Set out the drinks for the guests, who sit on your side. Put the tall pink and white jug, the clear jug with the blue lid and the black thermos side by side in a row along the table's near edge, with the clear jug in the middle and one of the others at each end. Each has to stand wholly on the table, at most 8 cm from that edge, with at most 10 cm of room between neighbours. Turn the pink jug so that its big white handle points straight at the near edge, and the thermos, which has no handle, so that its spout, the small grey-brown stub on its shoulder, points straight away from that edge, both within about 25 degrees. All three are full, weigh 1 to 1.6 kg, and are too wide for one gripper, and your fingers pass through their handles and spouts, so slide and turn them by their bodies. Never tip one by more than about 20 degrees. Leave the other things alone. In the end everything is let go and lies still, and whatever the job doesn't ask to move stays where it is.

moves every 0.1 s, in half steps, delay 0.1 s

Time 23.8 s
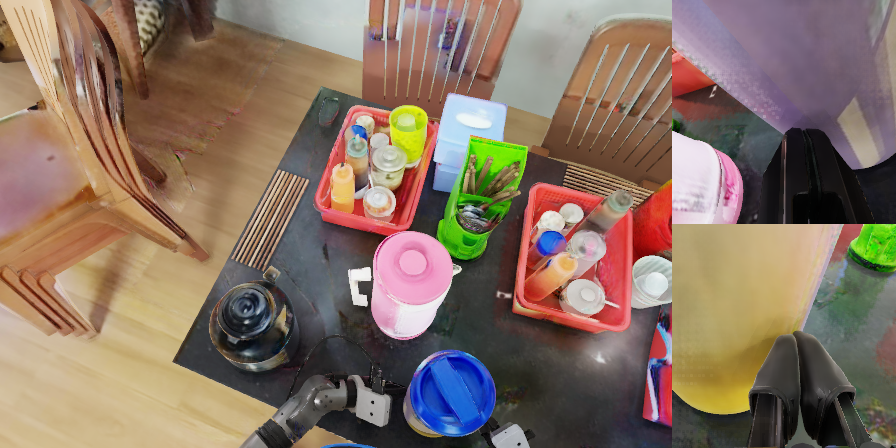C564 R558743276456530585587492548000e572701203 L530745285593534514494550413000e458726245

R407488516506478514500 L454474507512480481500
R407488516506478514500 L453476509512480483500
R407488516506478514500 L453476511511478485500
R405486515507478517500 L451478508513478485500
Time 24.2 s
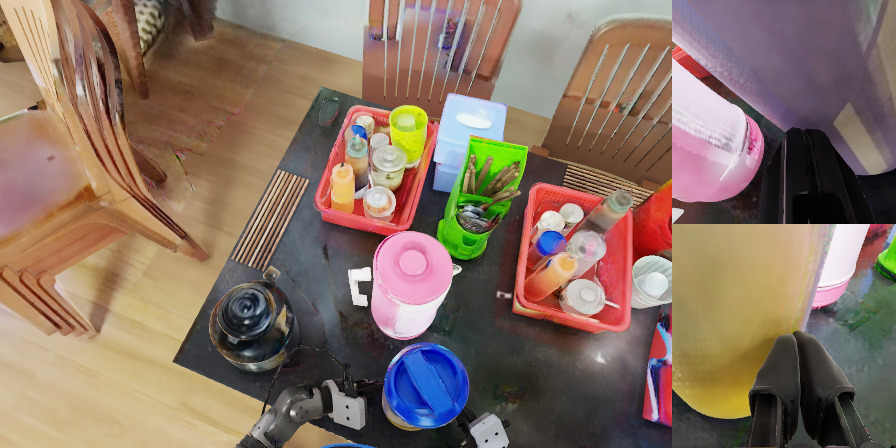C564 R548743280450527583585496552000e571705205 L520744287591528530510554417000e452725238

R405486515507478517500 L451478510512476487500
R405486515507480517500 L451480508514478490500
R405486515506480514500 L453480511516478490500
R406484513506480514500 L453480511515478492500
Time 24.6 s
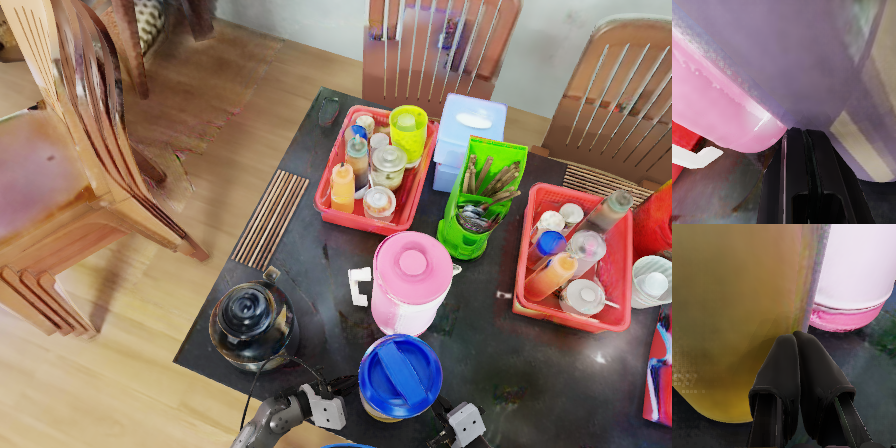C564 R537743284445522580583502556000e569710209 L509744291585523547526559423000e449724232

R406484513508478515500 L453482511515476492500
R408484514508478515500 L457484510514478494500
R427484507507482511500 L476484503512488495500
R434484503505482510500 L484486499509492497500
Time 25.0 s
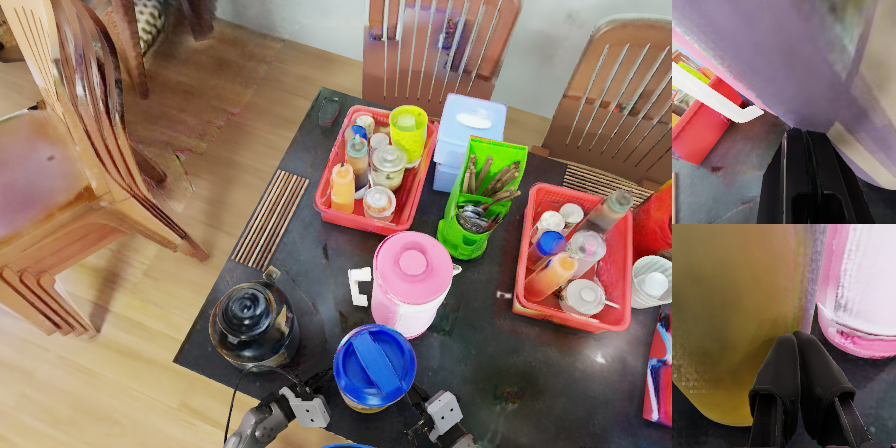C564 R528743288440519578580505560000e567715212 L499743294576519562539563433000e447723228

R436484504505484510500 L486488498509494497500
R434482503505484510500 L484490499507494496500
R439482500508484509500 L489490496507496496500
R446482498508484509500 L499490491506500495500
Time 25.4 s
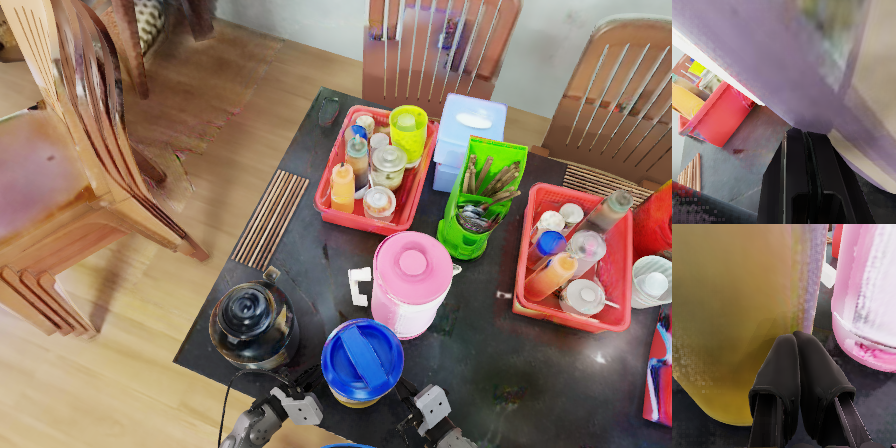C564 R524744290439518577579507561000e565718215 L494742296570516569545565439000e447722226

R451482497506484508500 L501492490505500497500
R451482497506486508500 L500492492505502497500
R448482499506486508500 L498492493505500497500
R448482499506486508500 L498492493503500497500
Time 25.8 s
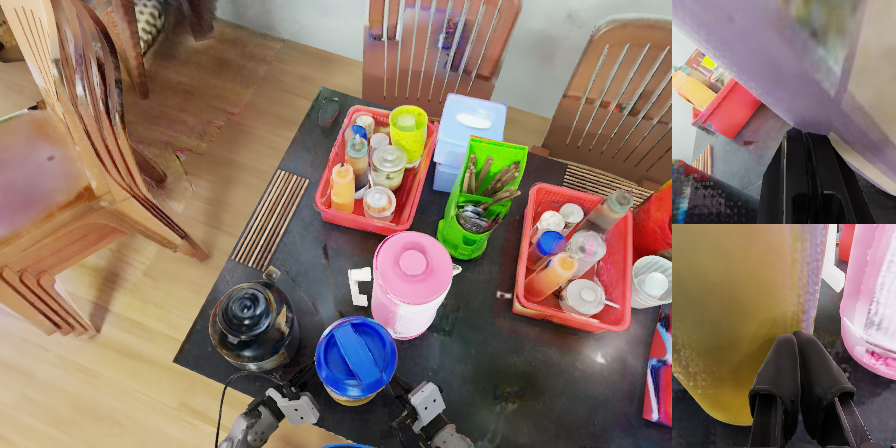C564 R521744291438517576578508562000e564719216 L492742298567515573548567443000e447722225

R451480497506484506500 L501494490503502497500
R456480495506486506500 L507494490
R460480494506486506500 L510494486503506497500
R462480493506488506500 L513494485501506498500
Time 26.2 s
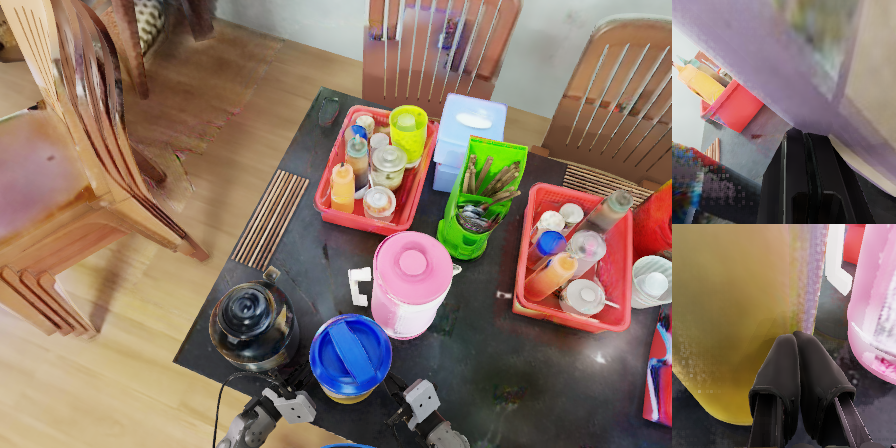C564 R520744292437517576577508563000e564720217 L490742298565514574549567444000e447722225

R462480493506486506500 L513494485501508498500
R462480493506486506500 L515494486501508498500
R462480493506488506500 L515494486501508498500
R462480493506488506500 L515494486501508498500
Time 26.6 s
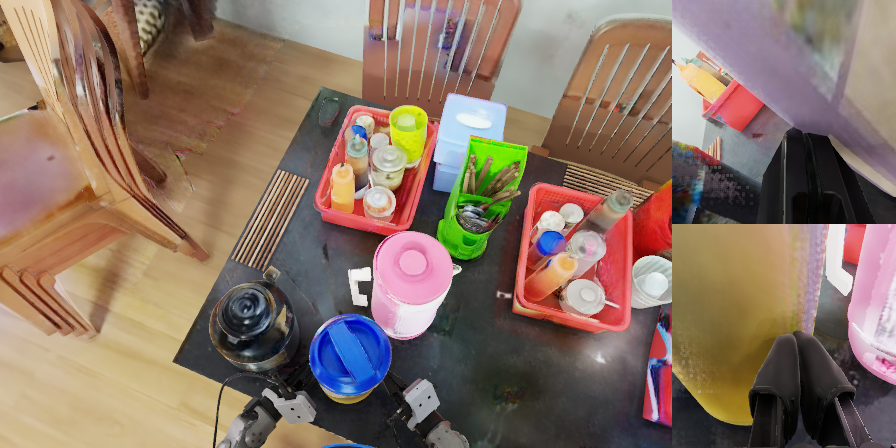C564 R519744292437517576577508563000e563720217 L490742298565514575550567445000e447722225

R464480493506488506500 L515494486501508498500
R464480493506486506500 L515494486501508496500
R464480493508486507500 L515494486501508496500
R478488495505492504500 L497500495500502500500
R494496500502498501500 L480508502499494504500
R509496499502500499500 L465506506501486502500
R524494497502502499500 L450508508503478503500
R527488506 L456482507505484504500
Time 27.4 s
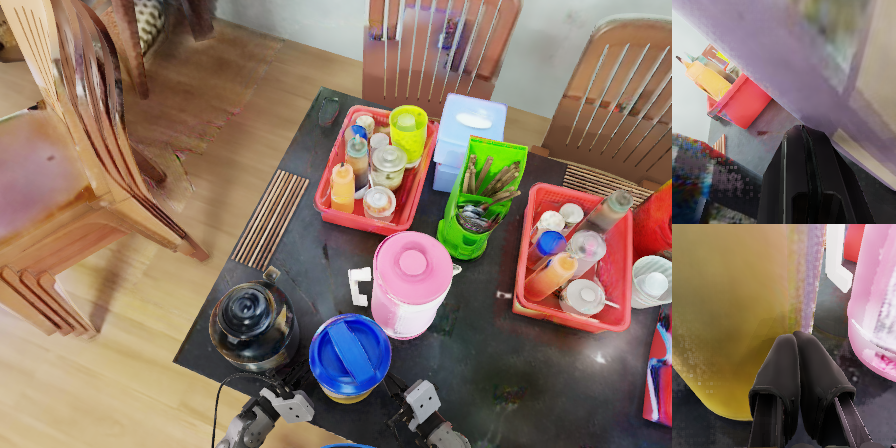C564 R522745291438518576578507562000e564719217 L486742299560512579553568449000e446722224

R521480515508500500500 L471454506508496502500
R515478519508500500500 L479430506508502500500
R514476521510500501500 L481420507509504499500
R514476523510500501500 L483418507509504499500
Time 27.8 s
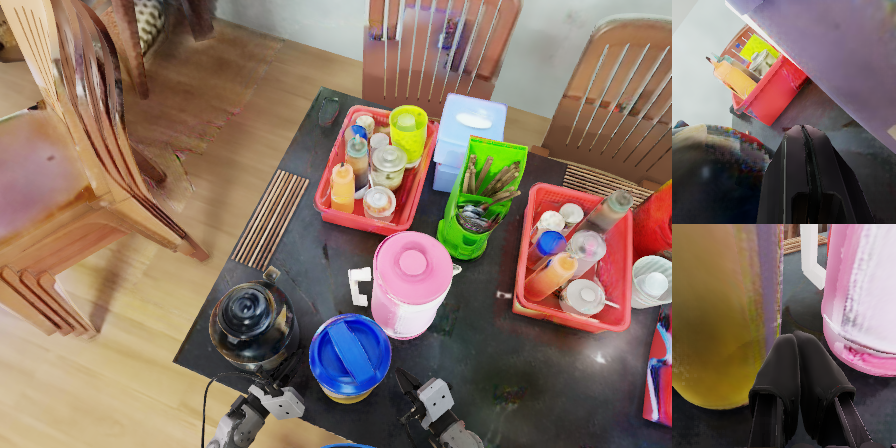C564 R527743293440517578579505561000e566718217 L483732301560508579552572453000e444720223

R516474524511500499500 L488418511507506498500
R515472526511500499500 L491418514507506498500
R515472526510500501500 L493418515507506498500
R517472528510500501500 L501424523502508499500
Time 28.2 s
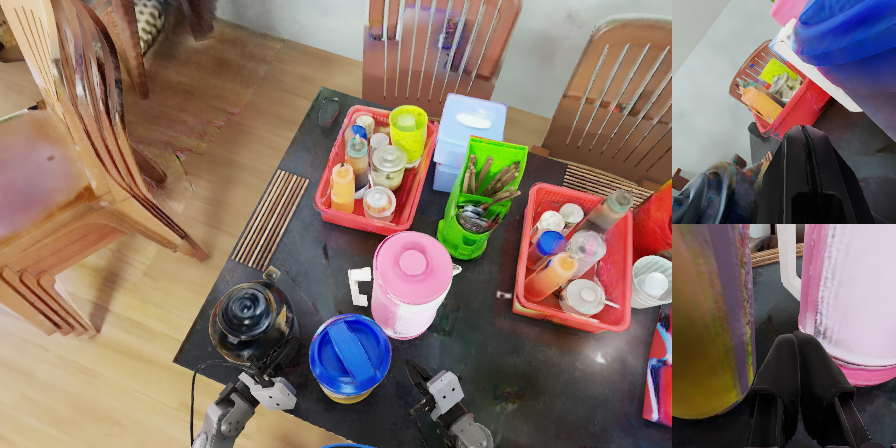C564 R532741297441515579580502559000e567718219 L482717304564503577550574456000e441718227

R518472529510500501500 L507430531501510498500
R517472526511500499500 L509440532498510499500
R517470526511500499500 L511454539492510500500
R518466529513500500500 L516458551489512501500
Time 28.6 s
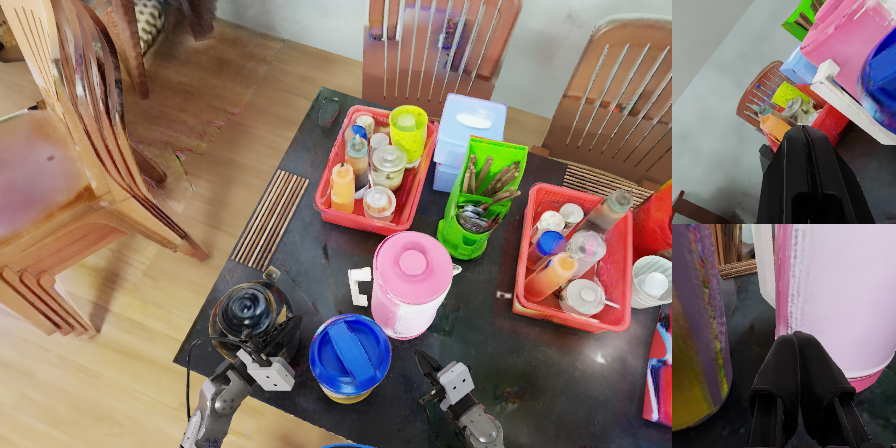C564 R536738301442513581581499558000e569717221 L485704310569500572548575454000e439717238

R520464531512500502500 L519478562481510500500
R522466530512500502500 L516502570473506500500
R520466529513500500500 L519520575466504500500
R521466527511500499500 L521526575466504502500
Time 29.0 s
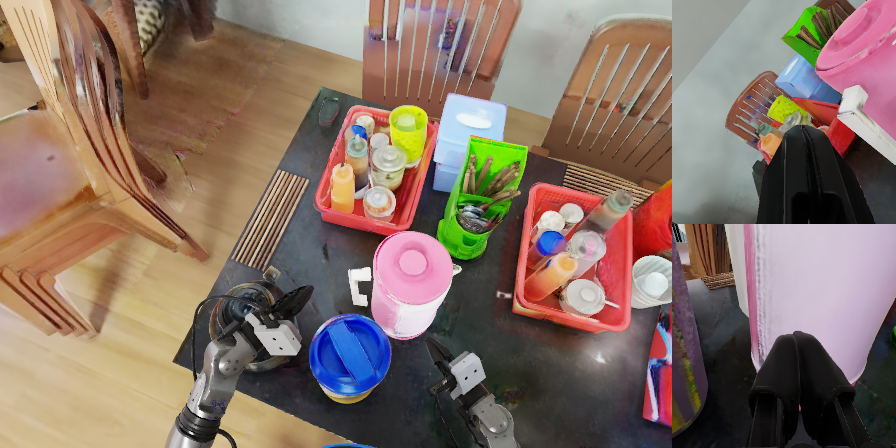C564 R541734306444509582582497557000e570717224 L491698322574506567545570444000e441714253

R513472521508500500500 L511526552472502502500
R513472521508500500500 L514528550472500502500
R514472523510500501500 L522526557468500501500
R509476519508498500500 L515518546477500501500
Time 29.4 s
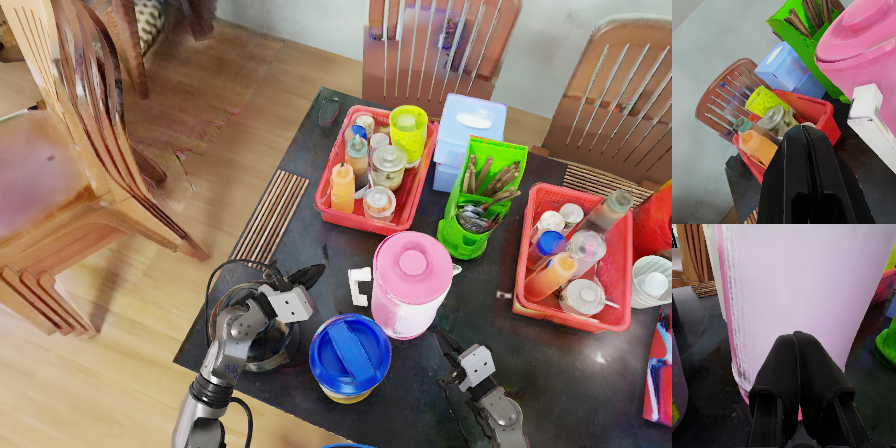C564 R545731309445507583583495556000e571716226 L496701332576516563543561433000e446711263

R509474517508498500500 L514528542472498502500
R513468521511498499500 L522528544468498501500
R515466526511498499500 L533530550465498500500
R515466526510498501500 L530542545462498501500
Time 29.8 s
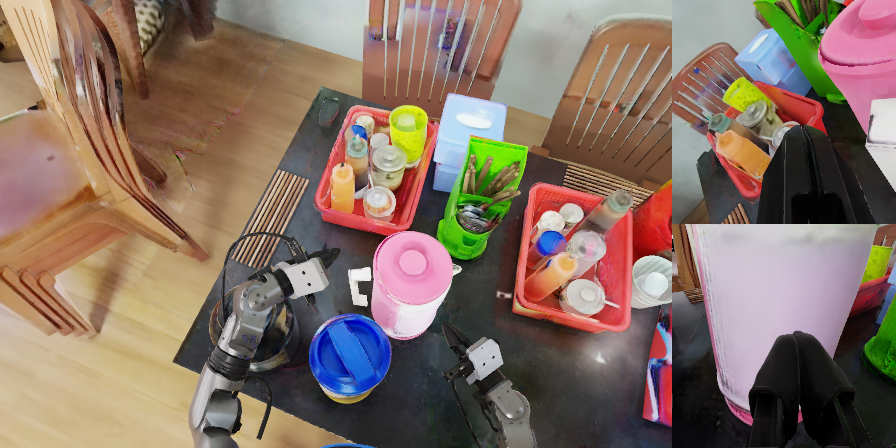C564 R548728312445505583583494556000e572716229 L502705339577526558542549423000e453707272

R512468522510498501500 L531548535462496501500
R510470522510498501500 L531550528465496500500
R505474516508498500500 L516536517475496501500
R502476515508496500500 L511530512479496500500
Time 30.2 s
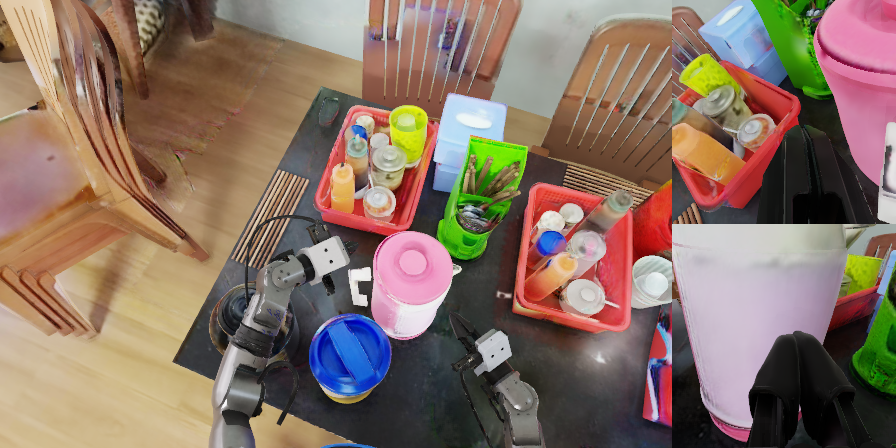C564 R551725315445503583583493556000e573716232 L509714344576538552542532415000e461703277

R497476516508496500500 L515522507482498499500
R497476516508496500500 L519522506482498499500
R498476514507496498500 L513518506484498499500
R496478513507496498500 L510512503487498500500
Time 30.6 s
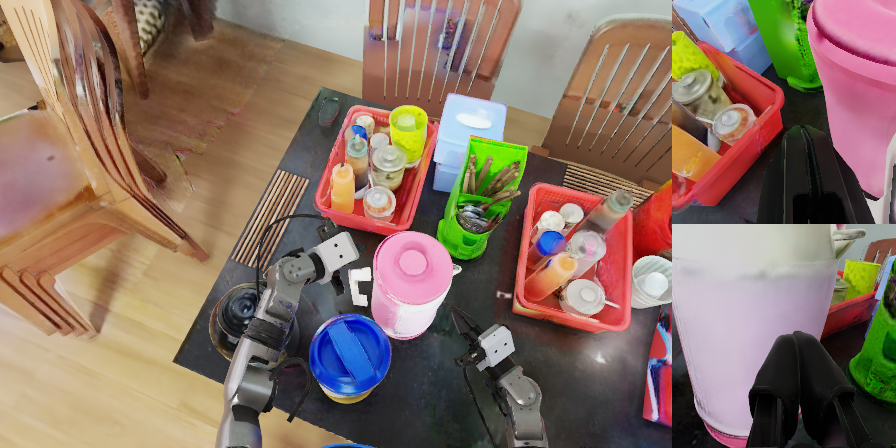C564 R551724316444502583582493556000e573715233 L513718344576543548542523413000e465701279

R494480513506496500500 L508506500490498499500
R492484512506496502500 L508504500490500499500
R493484510506496502500 L508502500490500497500
R491484510506496500500 L508502502490500497500
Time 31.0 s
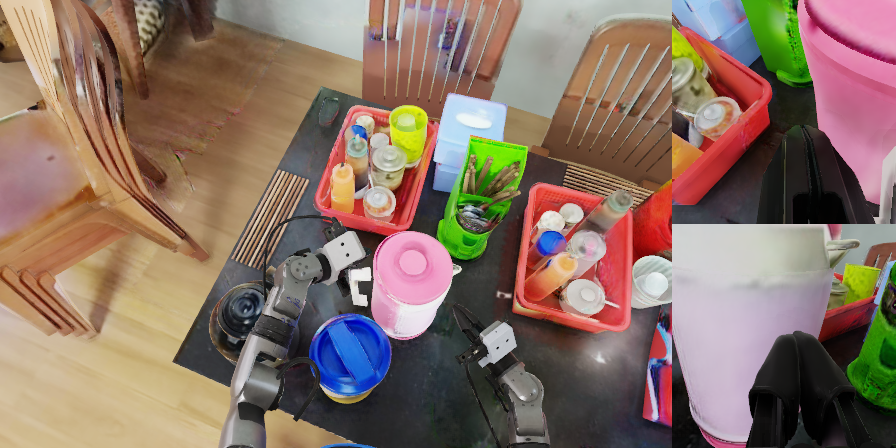C564 R551723317443501582582492557000e573715235 L515721343576546545542517411000e468700280

R488482511506496500500 L508500500492500498500
R489484509506496500500 L506496502
R489486507 L499494502
R490488505 L497490503
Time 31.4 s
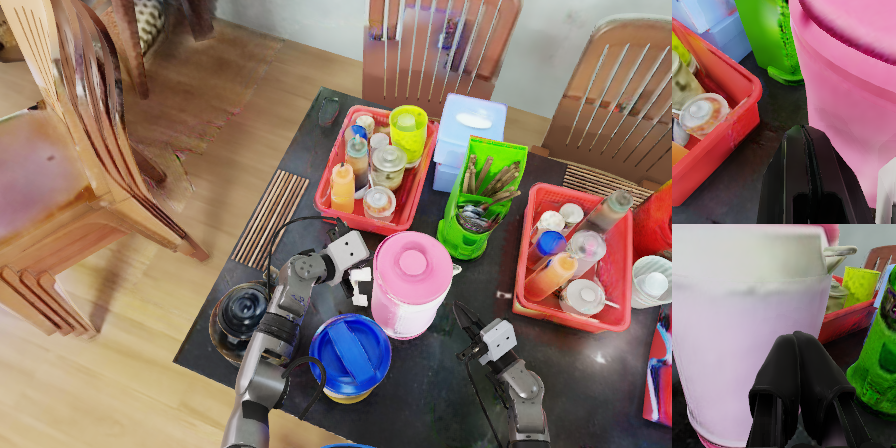C564 R551723318442501582581492557000e573715236 L517723343577548543542513410000e470699280

R490486505 L496490505
R490486505 L496490505
R490486505 L496488505
R491490503 L499490504
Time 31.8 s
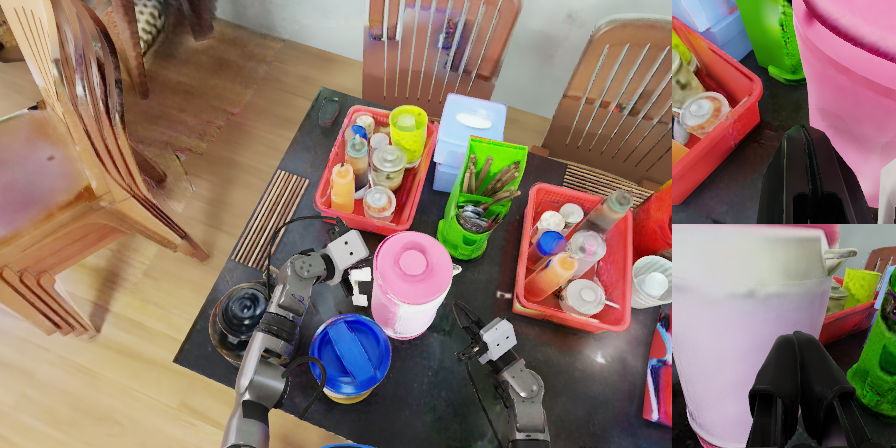C564 R551722318442500581581491558000e573715236 L517722343576548543542513410000e470699280

R493494502 L499494502
R496496501 L499496502
R498496501
hold
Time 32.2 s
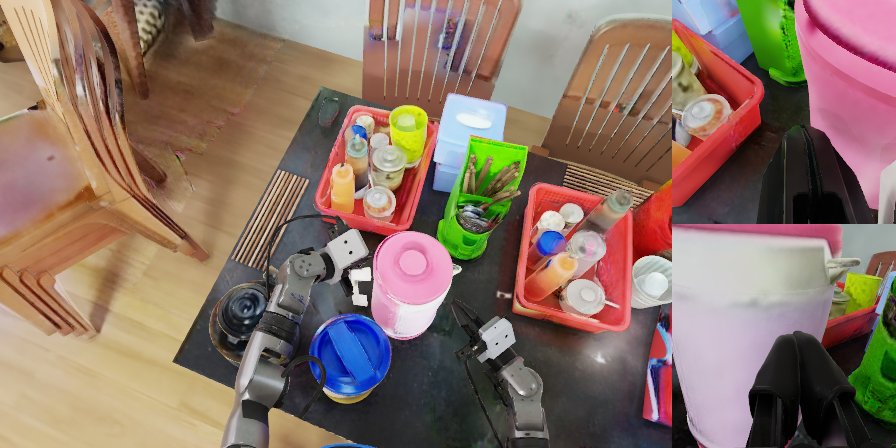C564 R550721319441499581581491558000e573715236 L517721343577548543542513410000e470698280

hold
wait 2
R488500505499496502500 L511502491484504499500
R478500512501492502500 L522502484469508499500
R475502513499492502500 L527506479473506498500
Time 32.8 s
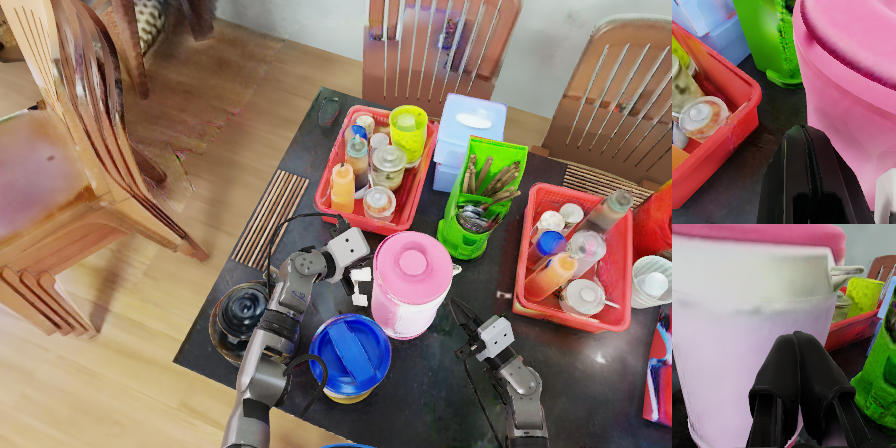C564 R548720320439497579579491561000e573715237 L519720343578550538540507409000e471696281

R481506509 L524512476485504500500
R480500502500496500500 L528504475495508496500
R475496501502492501500 L538492472497514495500
R476494489504488501500 L542492465494520494500
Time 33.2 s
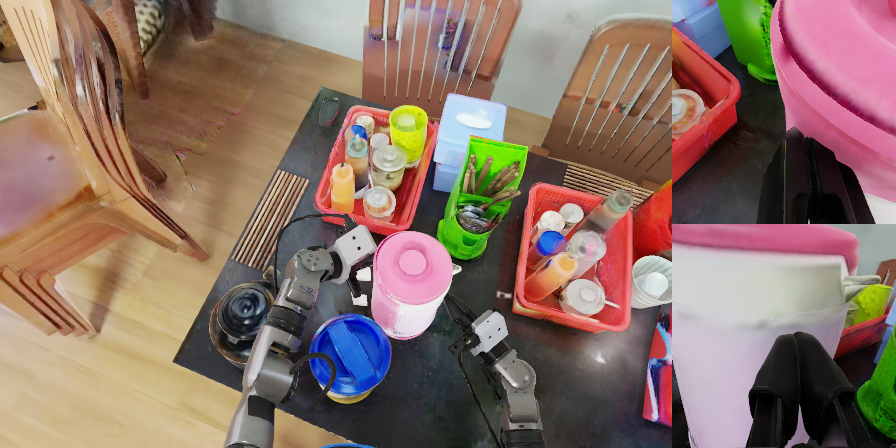C564 R547720321439497579579491561000e572716239 L520721341578552535541501409000e473694282

R481494480504488501500 L549492456489522495500
R487494467504486501500 L554492445482526497500
R493494462502486501500 L558494440480528496500
R497494463501486502500 L559494438480528496500
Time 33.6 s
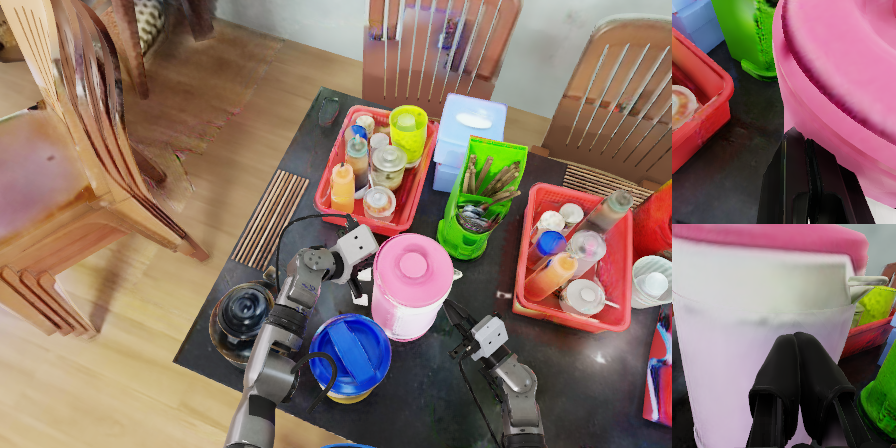C564 R547720317436497577576490564000e572716237 L522721339578555530539496408000e474693282

R494492477503490503500 L552496447485524495500
R495490482503492503500 L549496450485522495500
R497490482503494503500 L549496450487524496500
R498490480504494501500 L549496448487524496500
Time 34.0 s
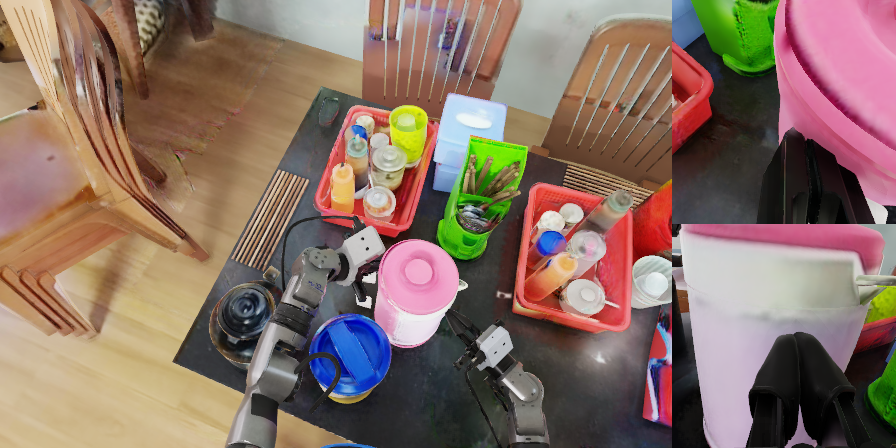C564 R547721313433497575574490566000e573715234 L524721336578558525536492407000e475692282

R497488482504492501500 L547498448487522496500
R499488483504492501500 L547498448487522496500
R501488484503494503500 L547496449487522496500
R499488489503496503500 L544498453487522494500
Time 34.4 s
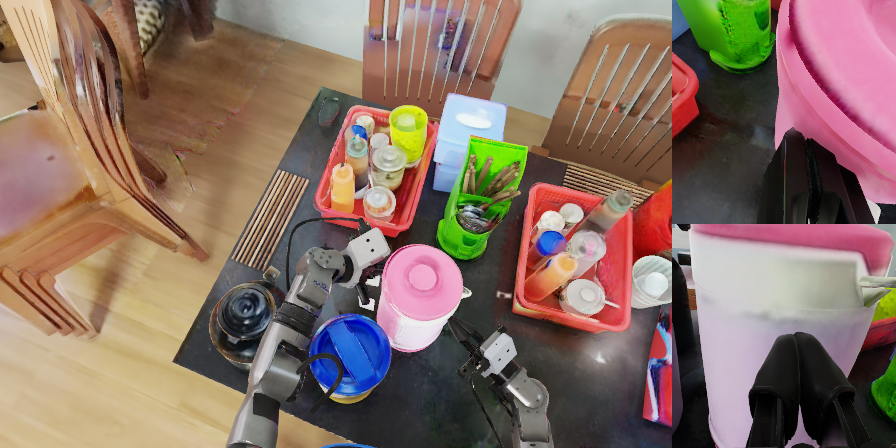C564 R548721310431497573573490568000e574714232 L525721334577560521534489407000e476691282

R497488495 L543498457490520493500
R496488499 L539498460492520493500
R496488499 L539498460492520493500
R496488499 L539498462492518493500
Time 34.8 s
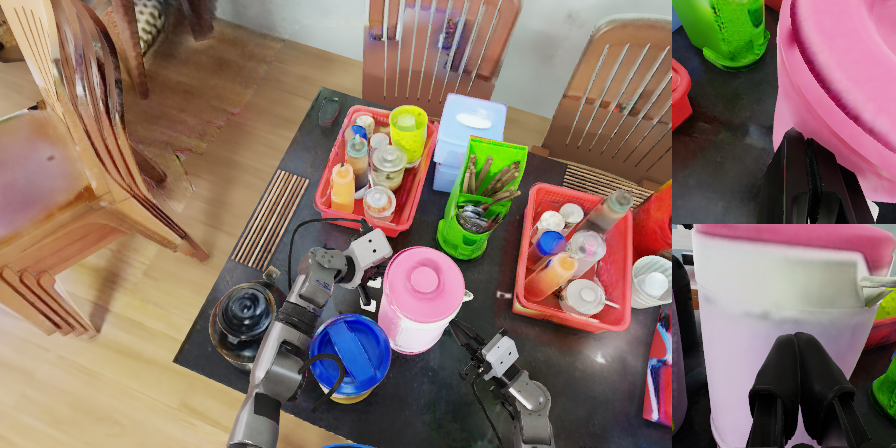C564 R548721310431497573572490568000e574714231 L525721333577561520533488407000e477691282

R496488499 L539498462492518491500
R496488499 L539498462492518491500
R496488499 L539498462492518491500
R496488499 L539498462492518491500
R500488481504494501500 L551496442487526496500
R505486464504490499500 L561496424481532500500
R508486452504488499500 L564498415478536504500
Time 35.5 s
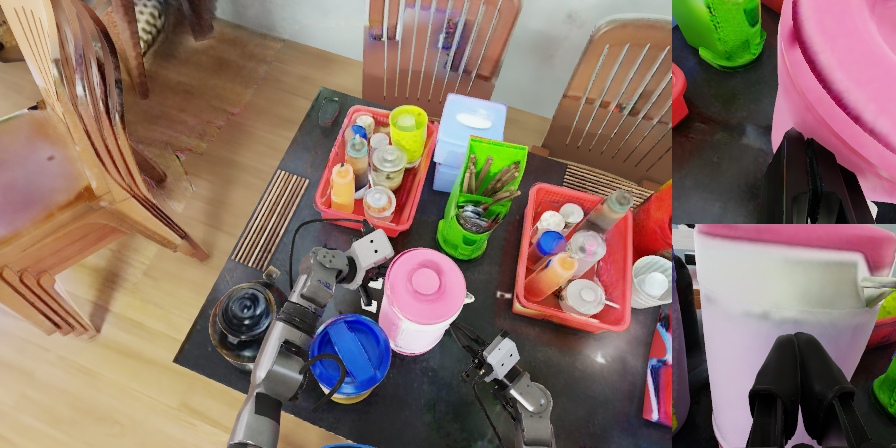C564 R549721307430498571571490570000e575713229 L527721331576563515531485406000e478690282

R508486452504490499500 L560498412480536504500
R510484453506490502500 L558496411484538505500
R512482454506490500500 L555496408486538506500
R514482454504490499500 L554496406488540507500
